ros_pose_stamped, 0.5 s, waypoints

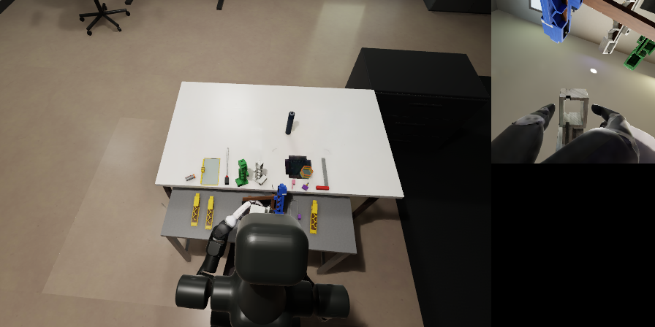R 373 -33 128, 88 -9 46, 23 94 -25, 44, tips -10 80 175, -10 140 187, -17 88 124, -37 96 123, -56 103 119. L 337 -8 210, -22 -95 21, 88 -11 46, 24, tips -10 96 165, -12 148 168, 6 108 114, 22 106 114, 43 109 112. Camera -90 49 1281, 53 3 -85, 6 -100 1
right_pose: {position: {x: 0.3731, y: -0.0326, z: 0.1277}, orientation: {x: -0.046, y: 0.516, z: -0.165, w: 0.839}}
right_gripper: {position: 0.0440}
right_thumb: {thumb_x: -0.0097, thumb_y: 0.0799, thumb_z: 0.1746}
right_index: {index_x: -0.0104, index_y: 0.1400, index_z: 0.1872}
right_middle: {middle_x: -0.0168, middle_y: 0.0884, middle_z: 0.1243}
right_ring: {ring_x: -0.0367, ring_y: 0.0964, ring_z: 0.1233}
right_little: {little_x: -0.0561, little_y: 0.1029, little_z: 0.1194}
left_pose: {position: {x: 0.3371, y: -0.0076, z: 0.2095}, orientation: {x: 0.575, y: 0.259, z: -0.473, w: 0.615}}
left_gripper: {position: 0.0243}
left_thumb: {thumb_x: -0.0104, thumb_y: 0.0959, thumb_z: 0.1651}
left_index: {index_x: -0.0118, index_y: 0.1478, index_z: 0.1684}
left_middle: {middle_x: 0.0061, middle_y: 0.1085, middle_z: 0.1138}
left_ring: {ring_x: 0.0224, ring_y: 0.1063, ring_z: 0.1137}
left_little: {little_x: 0.0428, little_y: 0.1087, little_z: 0.1125}

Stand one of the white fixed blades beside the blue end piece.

right_pose: {position: {x: 0.3521, y: -0.0335, z: 0.1192}, orientation: {x: -0.052, y: 0.509, z: -0.175, w: 0.841}}
right_gripper: {position: 0.0507}
right_thumb: {thumb_x: -0.0097, thumb_y: 0.0804, thumb_z: 0.1744}
right_index: {index_x: -0.0104, index_y: 0.1393, index_z: 0.1871}
left_gripper: {position: 0.0000}
left_index: {index_x: -0.0118, index_y: 0.1477, index_z: 0.1684}
